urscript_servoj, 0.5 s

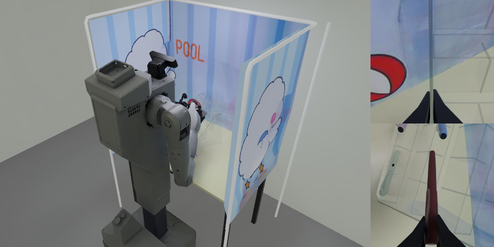R joints -2 -3 27 125 95 -34 93, 472 -11 221, 53 16 -84, 85 -17 50, 11. L joints 2 20 -4 -98 12 27 27, 649 221 159, 81 -47 -34, -50 -87 1, 4. Camera -836 -994 1319, 63 54 -56, 65 -76 0
servoj([-0.0349, -0.0544, 0.4655, 2.1804, 1.6601, -0.5998, 1.6267]) # right
rq_move(224) # right
servoj([0.0303, 0.3568, -0.0631, -1.7179, 0.2039, 0.4641, 0.4653]) # left
rq_move(245) # left

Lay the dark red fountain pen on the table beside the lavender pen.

servoj([0.0049, -0.0409, 0.4489, 2.1982, 1.6222, -0.5850, 1.6037]) # right
rq_move(255) # right
rq_move(255) # left
